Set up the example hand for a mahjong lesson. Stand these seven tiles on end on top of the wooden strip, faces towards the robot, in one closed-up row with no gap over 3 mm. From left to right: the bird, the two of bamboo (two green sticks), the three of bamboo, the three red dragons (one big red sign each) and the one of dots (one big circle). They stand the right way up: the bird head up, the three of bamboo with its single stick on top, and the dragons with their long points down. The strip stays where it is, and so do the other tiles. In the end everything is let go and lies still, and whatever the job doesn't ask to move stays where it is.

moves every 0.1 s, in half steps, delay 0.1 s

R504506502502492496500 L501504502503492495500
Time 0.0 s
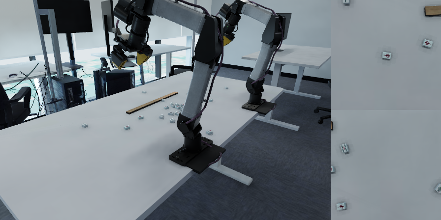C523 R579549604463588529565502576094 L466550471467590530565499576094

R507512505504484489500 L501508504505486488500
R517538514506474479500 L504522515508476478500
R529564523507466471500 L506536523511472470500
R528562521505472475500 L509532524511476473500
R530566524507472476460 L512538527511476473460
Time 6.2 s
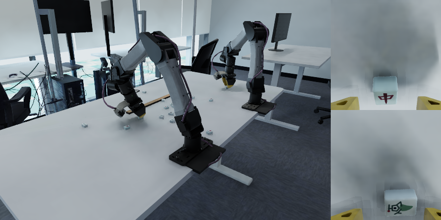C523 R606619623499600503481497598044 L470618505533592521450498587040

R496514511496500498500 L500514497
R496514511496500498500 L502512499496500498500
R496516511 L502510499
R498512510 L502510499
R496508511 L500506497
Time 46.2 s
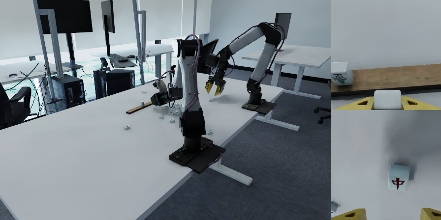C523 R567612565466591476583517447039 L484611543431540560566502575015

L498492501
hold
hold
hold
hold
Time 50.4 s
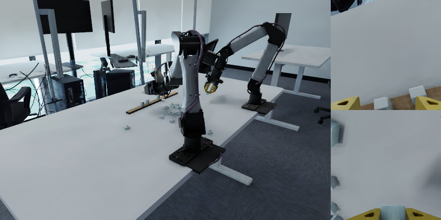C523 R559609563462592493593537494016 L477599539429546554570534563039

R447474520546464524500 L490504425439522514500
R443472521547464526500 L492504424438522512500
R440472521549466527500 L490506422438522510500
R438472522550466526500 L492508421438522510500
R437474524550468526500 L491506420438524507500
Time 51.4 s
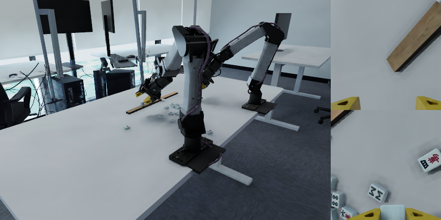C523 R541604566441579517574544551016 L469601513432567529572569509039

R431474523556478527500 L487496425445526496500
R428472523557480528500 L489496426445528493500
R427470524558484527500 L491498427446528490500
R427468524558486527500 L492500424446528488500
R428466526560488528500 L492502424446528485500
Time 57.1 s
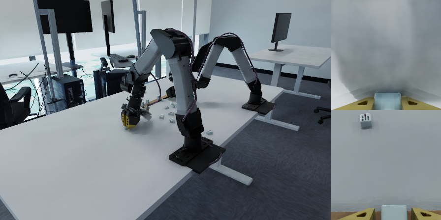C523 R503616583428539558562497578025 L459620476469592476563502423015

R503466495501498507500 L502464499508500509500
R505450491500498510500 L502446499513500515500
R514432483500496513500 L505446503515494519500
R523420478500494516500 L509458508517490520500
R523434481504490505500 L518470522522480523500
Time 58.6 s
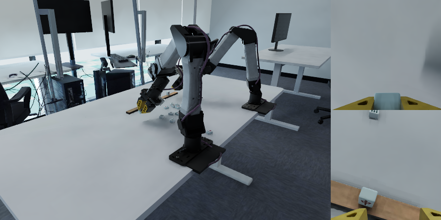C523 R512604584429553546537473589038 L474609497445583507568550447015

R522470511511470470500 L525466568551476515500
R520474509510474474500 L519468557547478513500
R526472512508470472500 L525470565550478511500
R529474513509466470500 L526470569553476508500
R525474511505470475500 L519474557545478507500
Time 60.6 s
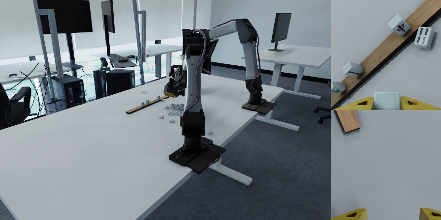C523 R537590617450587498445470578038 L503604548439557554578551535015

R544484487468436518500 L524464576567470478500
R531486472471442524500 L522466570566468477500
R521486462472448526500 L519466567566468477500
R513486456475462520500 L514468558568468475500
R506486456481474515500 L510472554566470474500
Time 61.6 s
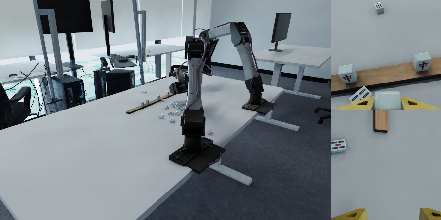C523 R542588618445577468424470558038 L509605566436543563572505570015

R506494485490500500500 L481508515514488499500
R505496491 L480500511513488500500
R503498495 L479492512514488501500
L480490514514488501500
L480492514514490501500
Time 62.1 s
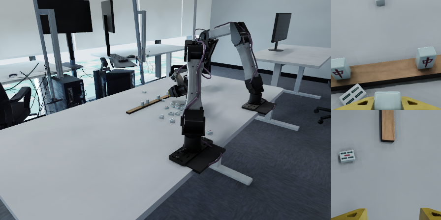C523 R543588616445576465424472559038 L508610568434543562570505571015

L482496512511490501500
L479496512511490501500
L482494512511490501500
L485490510511490501500
L488486507511492501500
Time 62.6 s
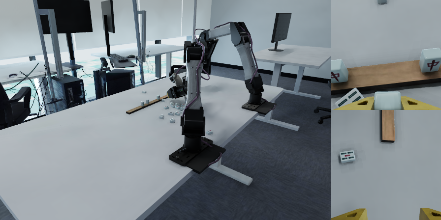C523 R543588616445576464424472559038 L506612569434544561569505572015

L491484505511492501500
L490486503511492501500
L490486503511492501500
L491486505511492501500
L493488504508494501500
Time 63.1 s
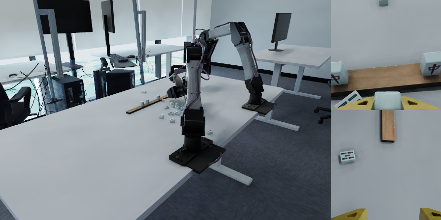C523 R543588616445576464424472559038 L505611569432542560567503574015

L495492504506496501500
hold
hold
hold
hold
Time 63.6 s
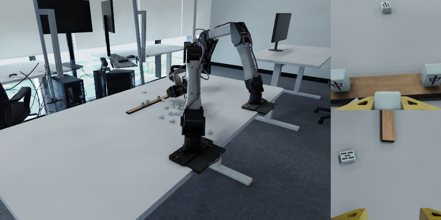C523 R543588616445576464424472559038 L505610570431540560566501575015

hold
L485504513503498500500
L468504527506494501500
L457508533506492501500
L457508530504492499500
L476512518
L494518508497500500500
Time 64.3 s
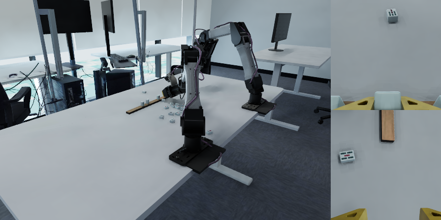C523 R543588616445576465424472559038 L497611575427538557561498579015

L506522501
L507524502494502499500
L507518502
L507512502
L508506501
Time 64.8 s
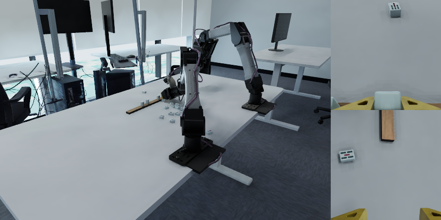C523 R543588616445576465424472559038 L497615575427539556561500579015

L508504501
L507504502
L507504502
L507504502497502500514
L506504501497502500510
L504502499497502500506
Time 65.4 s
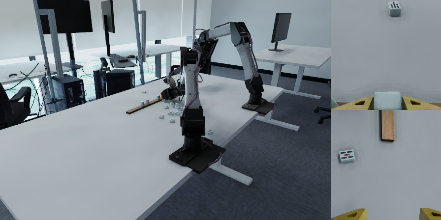C523 R543588616445576465424472559038 L497615576427539556561500579027

L503504497
L500504497
L500504497
L502504499
L503492497500502500500
L502482499
L506466498506502501500
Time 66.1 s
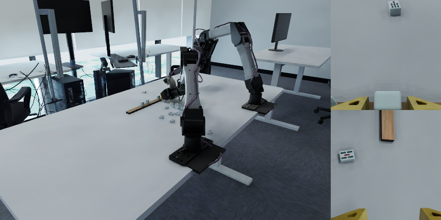C523 R543588616445576465424472559038 L497616575427540556561500579026

L513452497507504499500
L524434491510506500500
L534414485513508500500
L527414483508510494500
L516426482500510490500
L509448467486514480500
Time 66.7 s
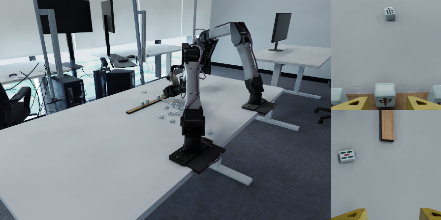C523 R543588616445576465424472559038 L501609573430540559564499577026

L511470450476518473500
L511482431468518467514
L510486424465516464514
L513492419464512460508
L516498412463510458500
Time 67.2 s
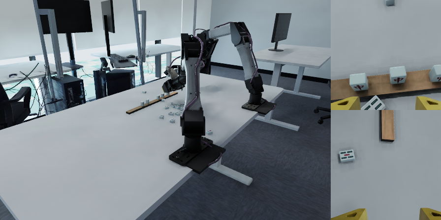C523 R543588616445576465424472559038 L502603565443558557571500571039

L517504408462508457500
L518502405463504455500
L517498408466500456500
L517492411467498454500
L517486416470494455500
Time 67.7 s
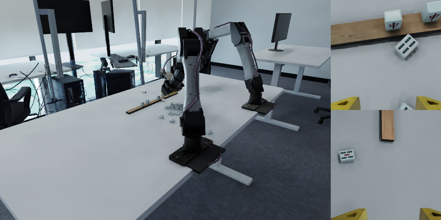C523 R543588616445576465424472559038 L504607547464585539572499569039

L518484418473490455500
L519484419473488455500
L521486418473486455500
L519484422475482454500
L520486424476480455500
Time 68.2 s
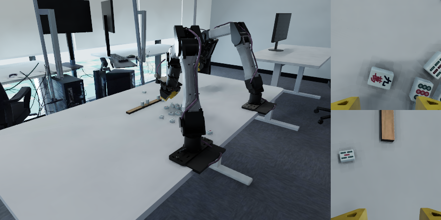C523 R543588616445576465424472559038 L505608535483596521566496575039

L520486427476478455500
L522490430476478455500
L522492435477476457500
L521496444478476458500
L520500452482480466500
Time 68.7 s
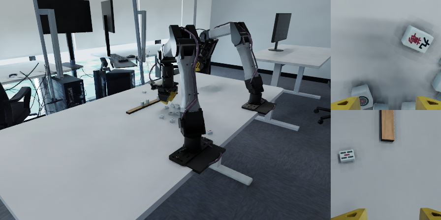C523 R543588616445576465424472559038 L505608524507600506552491585039

L519504461482482468500
L519506466483484470500
L517508468483484473500
L514504470484484474500
L515504474484484474500
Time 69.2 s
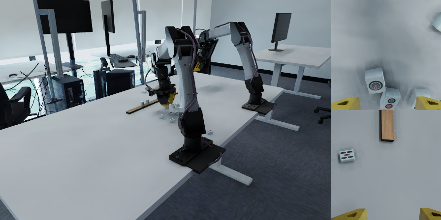C523 R543588616445576465424472559038 L506610519521598499542492590039

L515504477484484474500
L515504480485484476500
L513500481488488482500
L513494484491492486500
L513492487494496489500
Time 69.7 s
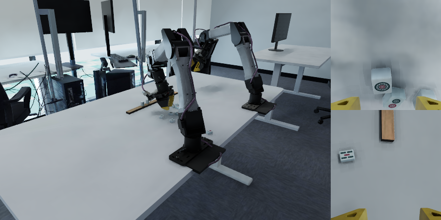C523 R543588616445576465424472559038 L506612518530595496535493593039

L511492485494496492500
L510492487494496492500
L508494488495496494500
L504494492496498495500
L502496496
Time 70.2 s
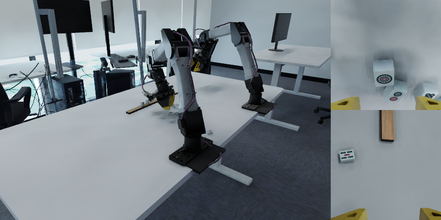C523 R543588616445576465424472559038 L508612517533594495534493594039

hold
hold
hold
hold
L504518502496502498500
L508534504490504498500
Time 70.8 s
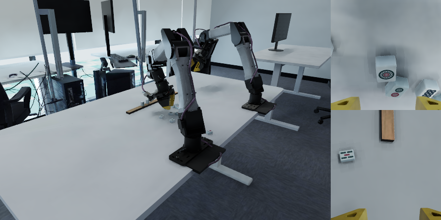C523 R543588616445576465424472559038 L508611516534594494533494594039

L507546502488504495500
L506546501488502495500
L506532501492502496500
L503520503
L504510505497502500500
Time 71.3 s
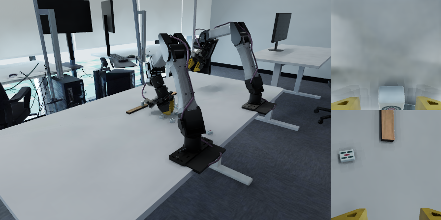C523 R543588616445576465424472559038 L508619516537592486533501594039

L502508506
L504506505
L504504499
L504504499
L504504499
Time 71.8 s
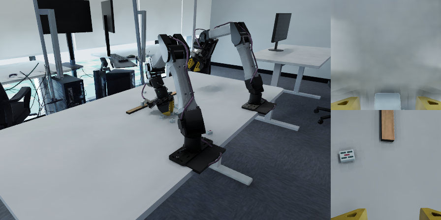C523 R543588616445576465424472559038 L508620516537592486533501594039

L504504499
L503502497
L502502499500502500470
L500500497500500500470
L499500498500500500485
L499500498500500500495
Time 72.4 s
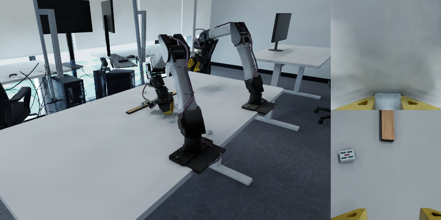C523 R543588616445576465424472559038 L508620516537592486534501594015

L500500497500500500495
L499500498500500500495
L499490498504500502504
L499482498505500503500
L500464500511500504500
L500446500516500507500
L498444507520506515500
L497448513521512519500
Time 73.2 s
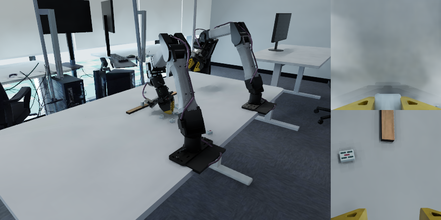C523 R543588616445576465424472559038 L509616516536593489534498594015

L501460523520520528500
L501468530522526533500
L502468543526532541500
L498464554530532543500
L495462566534532544500
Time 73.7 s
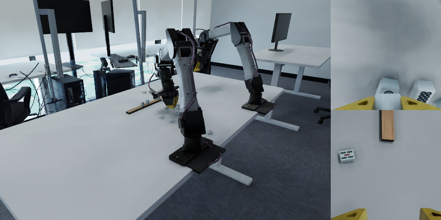C523 R543588616445576465424472559038 L513612520519598492549497587015

L493462573534530544500
L492458584538530546500
L493452592541528547500
L493448602545526548500
L495444608547524547500
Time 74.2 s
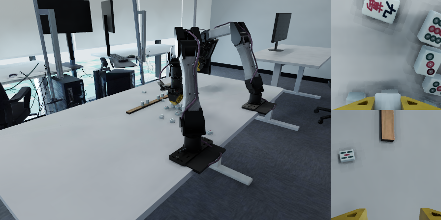C523 R543588616445576465424472559038 L516611530496600504566500575015

L496442612549522547500
L499442618551520546500
L498444621552516548500
L499446625554514546500
L500452629554510546500
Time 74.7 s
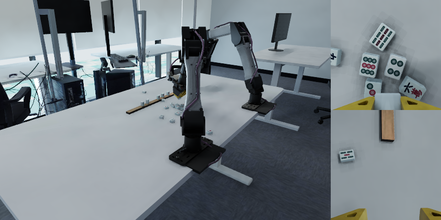C523 R543588616445576465424472559038 L520606545474593527576502565015

L503458630553506545500
L496462602542502535500
L496458602544498534500
L497450606551496536500
L503450620556494539500
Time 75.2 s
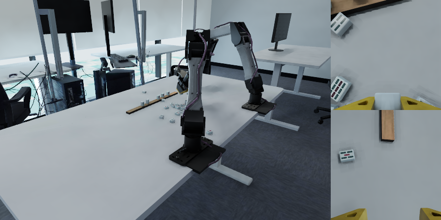C523 R543588616445576465424472559038 L522605560459579544578506563015

L507452621559492540500
L506452617560486538500
L498448611562480537500
L488448593558478533500
L483450574555476529500
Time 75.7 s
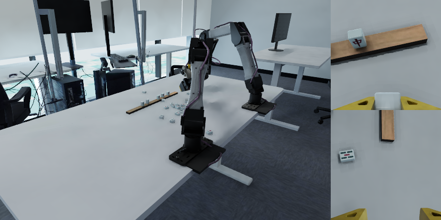C523 R543588616445576465424472559038 L526607576444559558575507566015

L475464552541480521500
L472476541530482514500
L473484533523486509500
L476488528519490508500
L477486522515492506500
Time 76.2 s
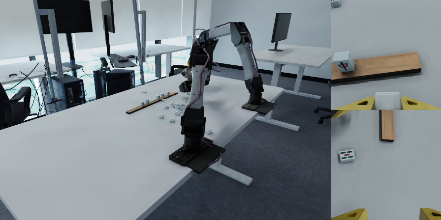C523 R543588616445576465424472559038 L524609583435546560570506571015

L475484523515492506500
L476480525517492504500
L478482526517492504500
L479484525515492503500
L479484525514492504500
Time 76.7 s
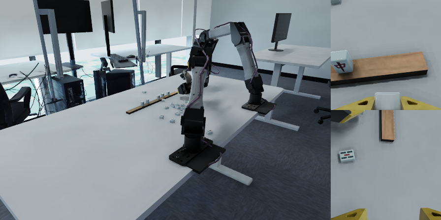C523 R543588616445576465424472559038 L522612585434546559569506572015

L479484522514492504500
L481480518514492504500
L483478514514494504500
L486476514514494504500
L486474514514494504500
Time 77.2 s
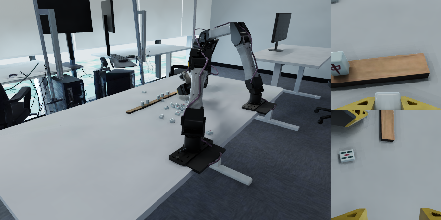C523 R543588616445576465424472559038 L521614586433546559568506573015

L486474514514494504500
L486474514514494504500
L487476513513494503500
L492482509510496502500
L498488507506498501500
L500496503
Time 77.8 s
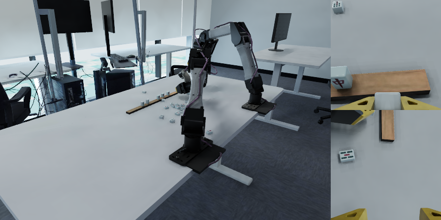C523 R543588616445576465424472559038 L519611587431541559566503575015

hold
hold
hold
L502504499
L502504499
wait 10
L485504513503498500500
L466504525507494499500
L457504533509492498500
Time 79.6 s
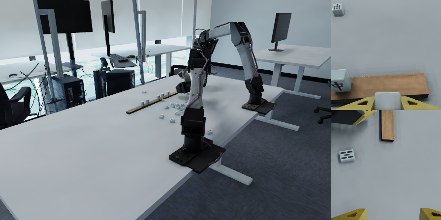C523 R543588616445576465424472559038 L518611588430541559565503576015

L451502535510490500500
L469502525507494499500
L489506515
L501510504
L501512504500500500500
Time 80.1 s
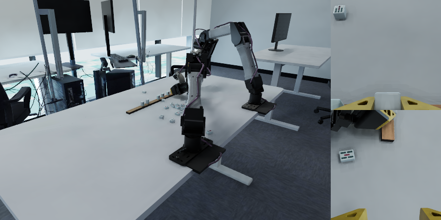C523 R543588616445576465424472559038 L511614592427540556561501579015

L502508506
L504504507
L504504505
L504506502
L504506502
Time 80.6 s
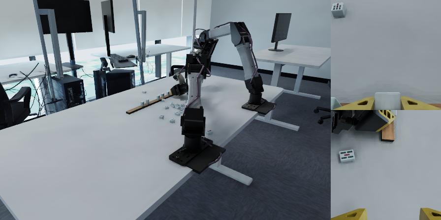C523 R543588616445576465424472559038 L511615593427539556561501579015

L504504502
L504504502500502500514
L503504500500502500510
L501504502500502500506
hold
L501496502
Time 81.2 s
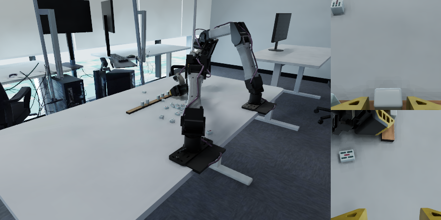C523 R543588616445576465424472559038 L511616593427540556561501579026

L501496502
hold
L500488500
L500478497503500500500
L506464495504500499500
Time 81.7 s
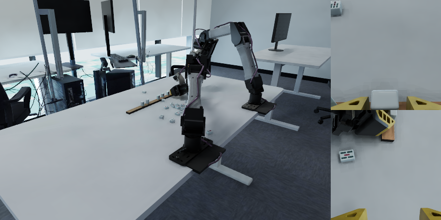C523 R543588616445576465424472559038 L511616593428539557562501579026

L512448495507502499500
L522426489507504499500
L533410483509506498500
L531406485500510500500
L524406488494512502500
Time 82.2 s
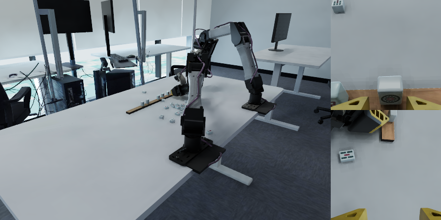C523 R543588616445576465424472559038 L514613590429540558564502577026

L511418475481514505500
L504434458465518508500
L500446440456522510514
L498450432454524510514
L496452423454524510508
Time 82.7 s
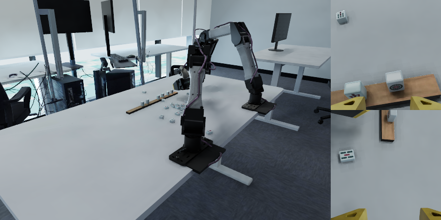C523 R543588616445576465424472559038 L517606583434548558572519567039

L491454420455524508500
L488460414454524507500
L487462409454524507500
L489466405453526505500
L491468401453526505500
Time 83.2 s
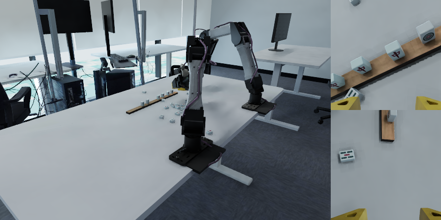C523 R543588616445576465424472559038 L516604567440562551579539546039

L491472398451526504500
L492474395451526504500
L493476423466518502500
L491480420464518501500
L491482414463520499500
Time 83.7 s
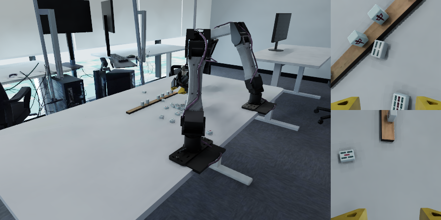C523 R543588616445576465424472559038 L515603552445573542584550522039

L489482424470516499500
L489478418469516500500
L491478414467518498500
L493482423470516499500
L490482415468516495500
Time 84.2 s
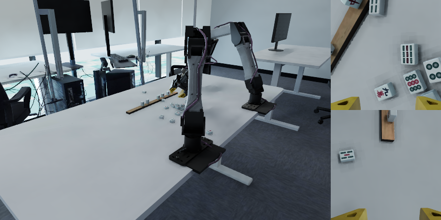C523 R543588616445576465424472559038 L513603538450581532585552502039

L490486410465518495500
L492486418469516494500
L493488413466516494500
L493490407462518492500
L494490417468514493500
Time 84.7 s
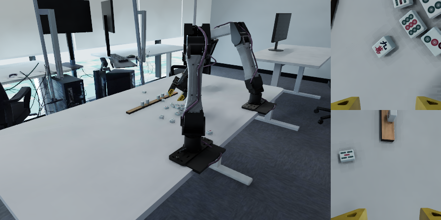C523 R543588616445576465424472559038 L512604525455587521586548483039

L492494408464516491500
L494496404463516489500
L495494416468514490500
L496496413466514487500
L497498414464514485500
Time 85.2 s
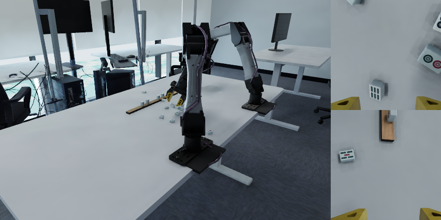C523 R543588616445576465424472559038 L511606512461592507586539466039

L496496420469512487500
L499498423469512487500
L501498432472510484500
L500498438474508485500
L501498442476508486500
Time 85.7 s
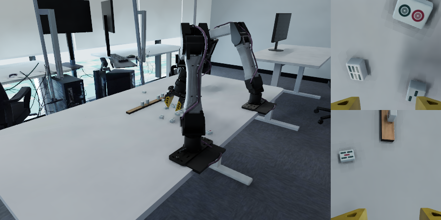C523 R543588616445576465424472559038 L509609502468595494586526455039

L503496451480506488500
L504496458481506490500
L504500461481504490500
L504504461480504491500
L504508461478504489500
